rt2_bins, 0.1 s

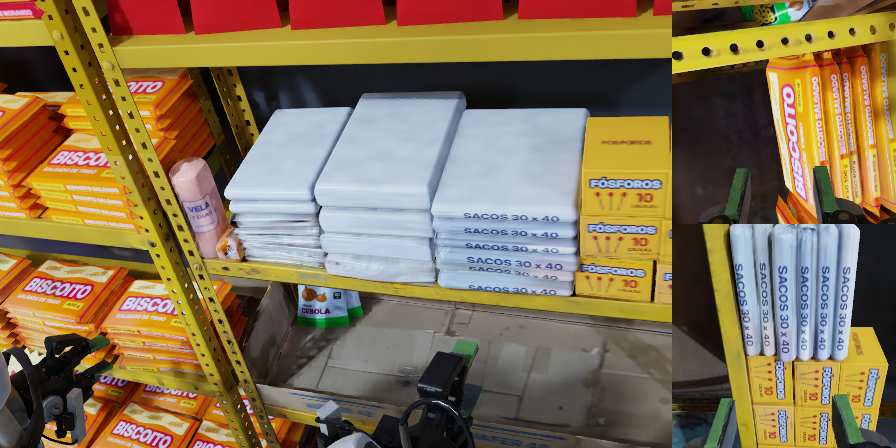R 275 -70 380, 98 -19 -10, 10 -1 99, 62. L 402 558 193, 89 -28 -36, -34 11 -93, 42. Camera -251 -203 1042, 72 33 -62, 25 -95 -20

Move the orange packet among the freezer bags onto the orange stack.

1 128 128 128 128 128 128 81 128 128 128 128 128 128 139
